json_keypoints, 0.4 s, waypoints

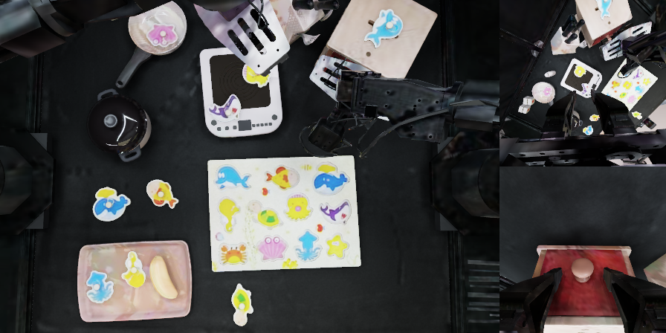R 193 -204 62, 37 -21 -91, 47 88 -1, 49. L 190 -4 259, 18 -25 -95, -80 -59 0, 26. Camera -12 3 677, 7 -2 -100, 1 -100 2
{"right": {"points": [148.4, -178.9, 170.3, 176.8, -233.9, 61.8, 209.3, -173.2, 61.4]}, "left": {"points": [168.4, 25.4, 373.6, 171.6, -17.8, 259.3, 208.9, 9.7, 259.3]}}

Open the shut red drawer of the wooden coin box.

{"right": {"points": [147.4, -181.3, 164.9, 174.9, -237.6, 57.1, 207.5, -177.6, 55.7]}, "left": {"points": [168.6, 25.3, 373.6, 172.2, -17.4, 259.3, 208.3, 9.3, 259.3]}}
